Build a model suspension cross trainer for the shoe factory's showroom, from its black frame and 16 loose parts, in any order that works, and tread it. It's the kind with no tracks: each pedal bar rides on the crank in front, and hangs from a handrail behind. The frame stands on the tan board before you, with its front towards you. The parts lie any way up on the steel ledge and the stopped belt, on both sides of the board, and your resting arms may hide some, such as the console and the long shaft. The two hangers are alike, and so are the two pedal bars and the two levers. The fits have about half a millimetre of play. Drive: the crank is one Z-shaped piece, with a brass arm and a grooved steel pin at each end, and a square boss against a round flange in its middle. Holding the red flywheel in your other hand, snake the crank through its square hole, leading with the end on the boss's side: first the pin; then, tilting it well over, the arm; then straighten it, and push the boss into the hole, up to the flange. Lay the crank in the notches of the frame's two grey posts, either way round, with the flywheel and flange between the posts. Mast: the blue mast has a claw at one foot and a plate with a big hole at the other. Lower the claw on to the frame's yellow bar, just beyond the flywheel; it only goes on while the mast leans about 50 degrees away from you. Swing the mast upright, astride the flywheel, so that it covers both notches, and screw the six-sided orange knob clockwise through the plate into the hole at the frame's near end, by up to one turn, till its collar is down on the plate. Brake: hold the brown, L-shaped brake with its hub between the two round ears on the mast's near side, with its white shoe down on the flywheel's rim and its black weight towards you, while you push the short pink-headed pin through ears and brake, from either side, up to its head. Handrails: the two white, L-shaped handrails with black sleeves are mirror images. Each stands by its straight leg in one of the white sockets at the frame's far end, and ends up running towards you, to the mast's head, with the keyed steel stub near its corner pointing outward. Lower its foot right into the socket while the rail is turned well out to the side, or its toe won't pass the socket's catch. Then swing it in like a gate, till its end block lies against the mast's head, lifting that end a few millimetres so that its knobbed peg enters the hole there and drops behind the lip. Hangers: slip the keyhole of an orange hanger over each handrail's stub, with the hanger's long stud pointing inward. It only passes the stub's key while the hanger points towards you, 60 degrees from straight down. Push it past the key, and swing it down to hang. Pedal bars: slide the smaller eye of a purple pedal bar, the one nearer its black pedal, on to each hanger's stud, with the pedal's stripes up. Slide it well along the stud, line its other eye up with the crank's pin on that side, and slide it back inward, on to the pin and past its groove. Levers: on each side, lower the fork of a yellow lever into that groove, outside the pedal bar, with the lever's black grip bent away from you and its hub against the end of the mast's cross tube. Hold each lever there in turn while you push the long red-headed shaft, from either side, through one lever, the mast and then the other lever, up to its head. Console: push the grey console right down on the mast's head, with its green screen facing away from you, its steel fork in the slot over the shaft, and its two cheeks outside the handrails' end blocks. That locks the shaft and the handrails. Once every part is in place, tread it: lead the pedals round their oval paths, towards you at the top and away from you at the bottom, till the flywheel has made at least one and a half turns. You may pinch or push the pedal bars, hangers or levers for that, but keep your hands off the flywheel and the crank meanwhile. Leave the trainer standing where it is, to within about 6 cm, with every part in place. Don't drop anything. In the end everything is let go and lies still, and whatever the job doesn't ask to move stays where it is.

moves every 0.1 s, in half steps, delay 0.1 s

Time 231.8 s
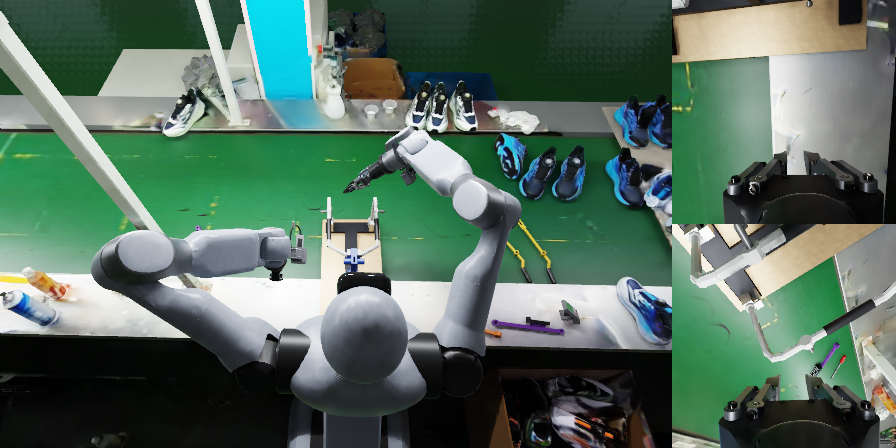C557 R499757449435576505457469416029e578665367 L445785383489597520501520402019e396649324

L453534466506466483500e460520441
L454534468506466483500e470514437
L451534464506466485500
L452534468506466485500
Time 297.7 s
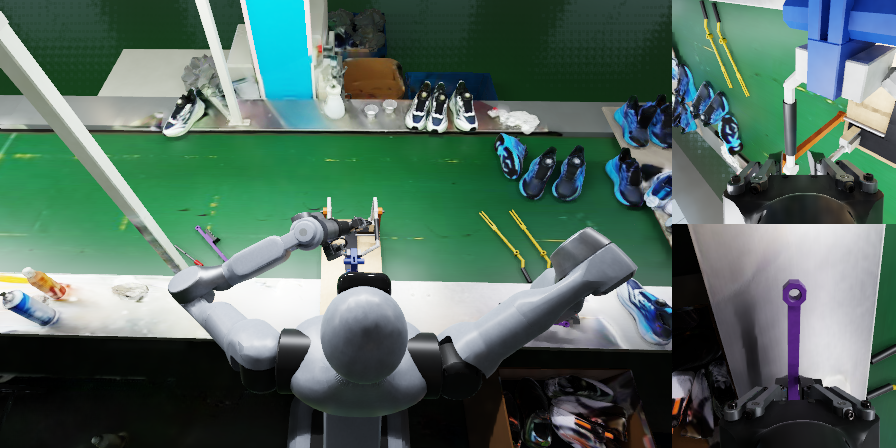C557 R652815355533592522515472595012e615655328 L524768423564558551432573503029e392744350

R445492525510486515490
R439492530512482517490
R445492525510484515490
R446492523510484515490
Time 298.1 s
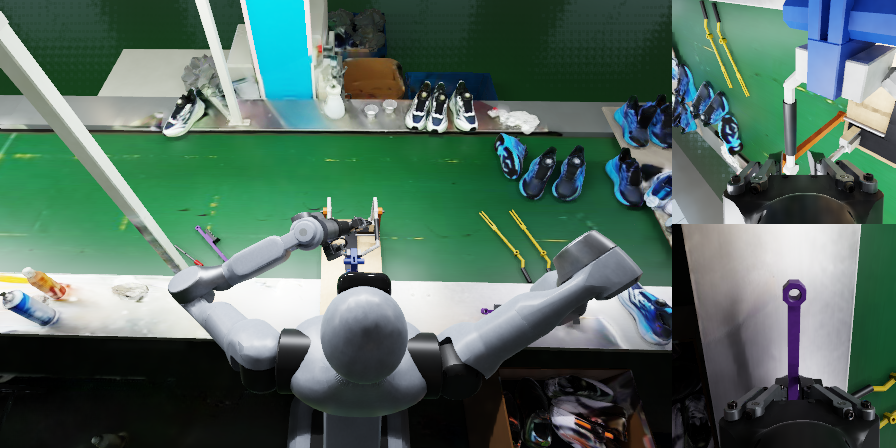C557 R639813360519593532508466594012e615653325 L524768423564558551432573503029e392744350

R437490530512482519490e511498474
R445492525510486517490e513500474
R445492527512484515490
R437492528512482517490
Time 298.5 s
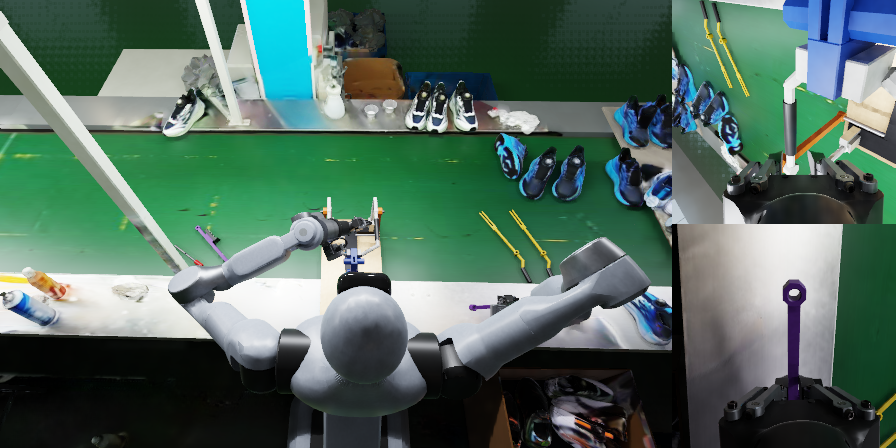C557 R627812365503591541501459591012e616652321 L524768423564558551432573503029e392744350

R442494523510484517490
R445492527512484515490
R442492532512482517490
R445492529512484517490
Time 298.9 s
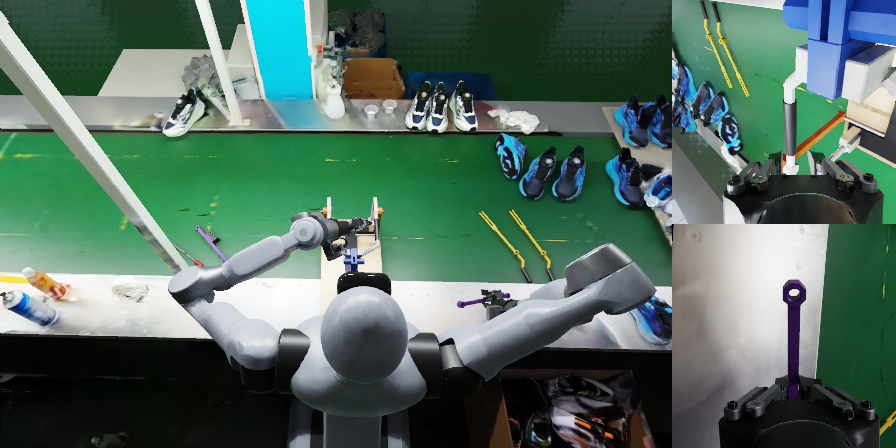C557 R615810369489588546496453588012e618654319 L524768423564558551432573503029e392744350

R447490531512484515490
R440490532512482517490
R445490531512484515490e526524483
R447492529512486515490e528530482
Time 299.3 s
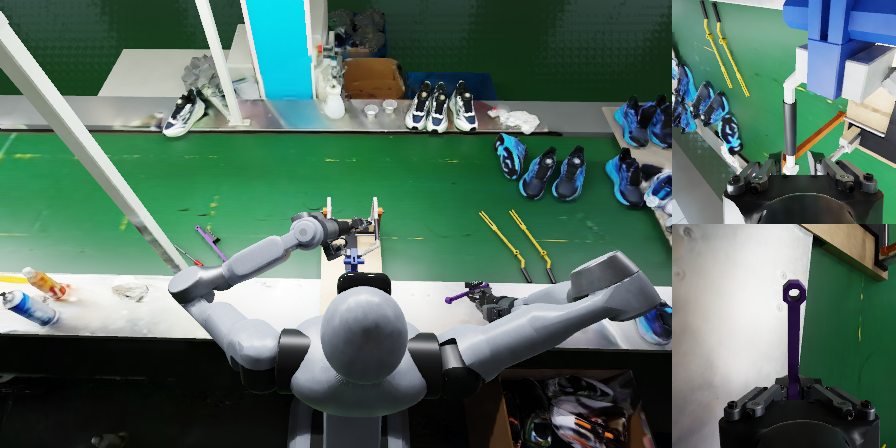C557 R601808375471581551492444583012e623658317 L524768423564558551432573503029e392744350

R440490532512482519490
R445490531512484517490
R449492529512484515490
R439492530512482517490
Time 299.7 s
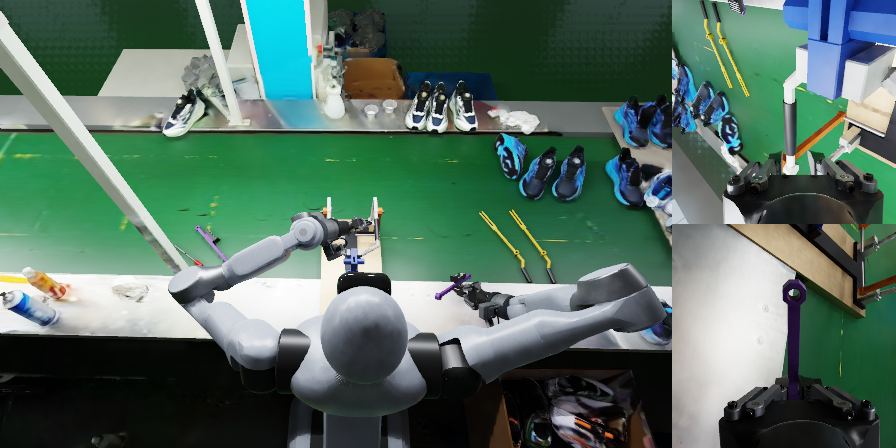C557 R590807380457573553490438578012e628664314 L524768423564558551432573503029e392744350

R447494529512484515490
R447492529512484517490
R439490530512484519490
R447492529512486515490
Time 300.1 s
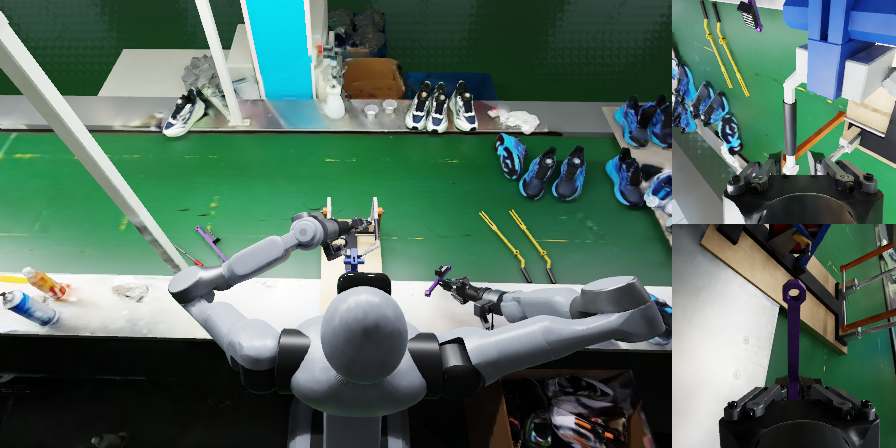C557 R576805386440561552489429570012e635675312 L524768423564558551432573503029e392744350

R447492529512484515490
R442492532512482517490
R449492529512486515490
R449490531512486517490e525610457
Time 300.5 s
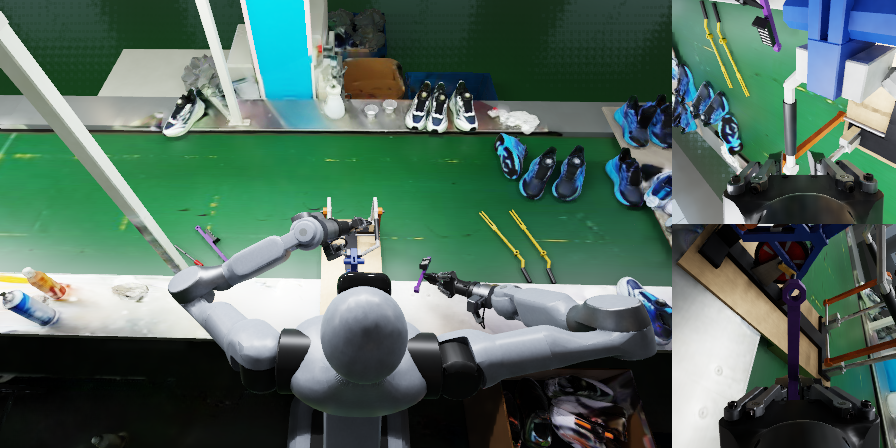C557 R563803391428549548489423563012e641690308 L524768423564558551432573503029e392744350

R442490532512482519490e509572523
R452490532512486517490e490520580
R443496527512482515490
R436500522510480517490
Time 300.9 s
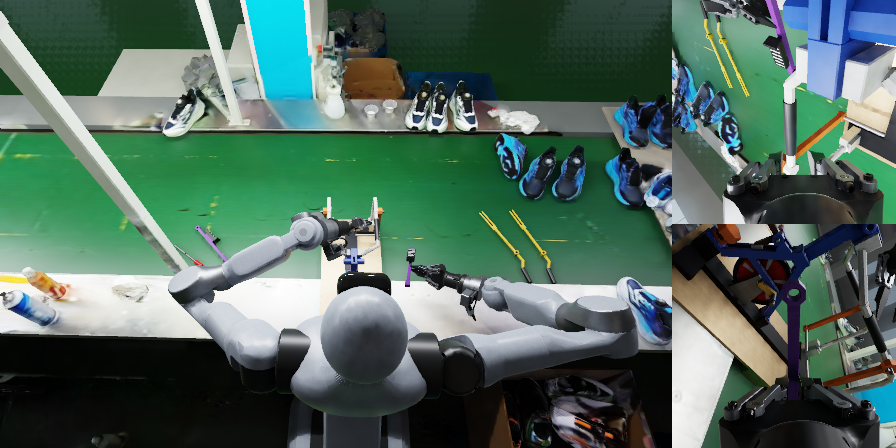C557 R552800396417535544493416554012e641701314 L524768423564558551432573503029e392744350

R446502523510484515490
R446502521509486511490
R438500520507486511490
R438496520508486513490
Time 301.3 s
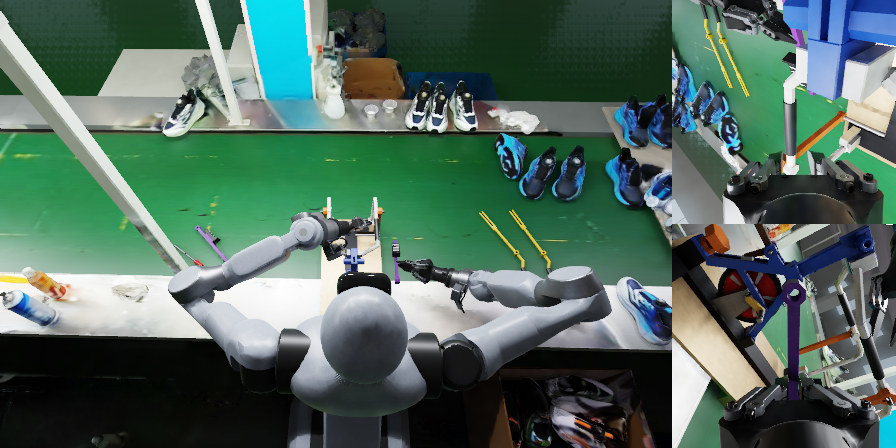C557 R540799401409523536497412548012e635704333 L524768423564558551432573503029e392744350

R439500512505492507490
R434504506
R436496500
R437490510494498501490
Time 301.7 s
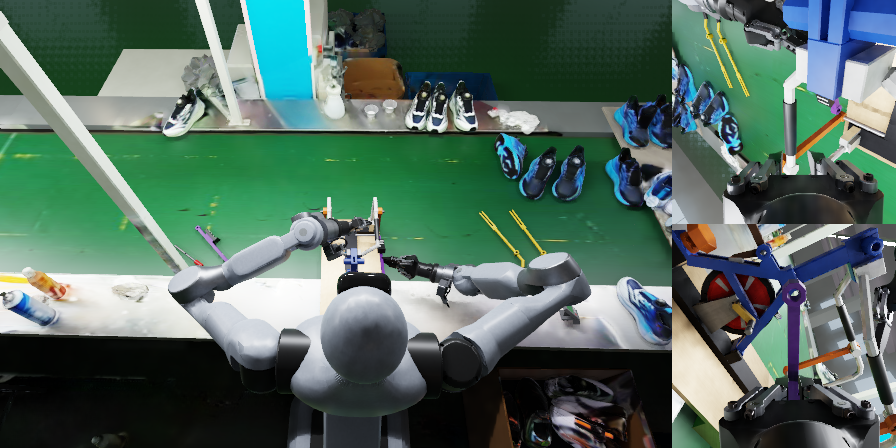C557 R529799403407518533498411545012e630708343 L524768423564558551432573503029e392744350

R437490526490498501490
R456486520
R463486525494498501490
R460490535488500500490
